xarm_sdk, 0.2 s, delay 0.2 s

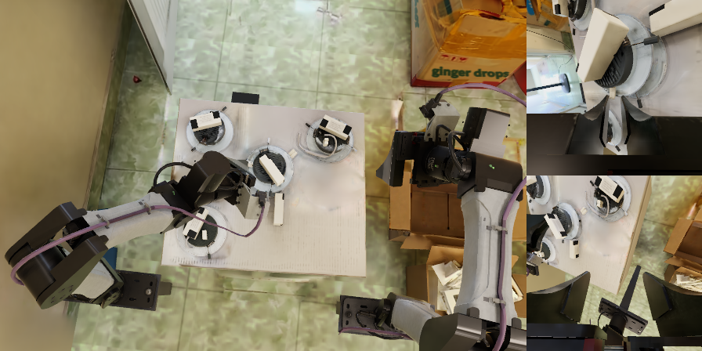R 293 -276 190, 39 42 -82, 24 -90 -35, 84. L 300 44 53, 45 -63 -63, -74 13 -66, 18. Camera 31 -28 1037, 25 3 -97, 11 -99 0
right.set_servo_cartesian([292.6, -275.8, 189.6, -156.6, -27.3, 3.8])
right.set_gripper_position(824)
left.set_servo_cartesian([300.0, 43.9, 53.1, -133.5, -23.7, -123.3])
left.set_gripper_position(176)

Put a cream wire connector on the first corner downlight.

right.set_servo_cartesian([292.6, -275.7, 189.6, -156.6, -27.3, 3.8])
right.set_gripper_position(820)
left.set_servo_cartesian([304.2, 42.4, 52.6, -132.0, -22.9, -124.4])
left.set_gripper_position(169)
